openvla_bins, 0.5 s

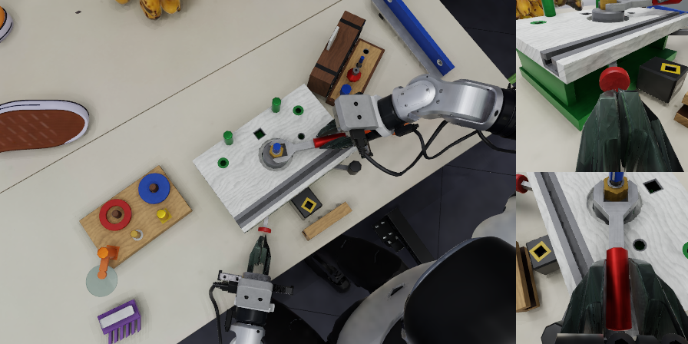R 109 -52 702, -75 31 59, -20 -95 24, 16. L 8 113 709, 16 -93 34, 99 15 -4, 0. Camera 771, 1 -25 -97

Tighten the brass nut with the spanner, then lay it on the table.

129 138 126 128 138 159 0 128 128 128 128 128 128 0
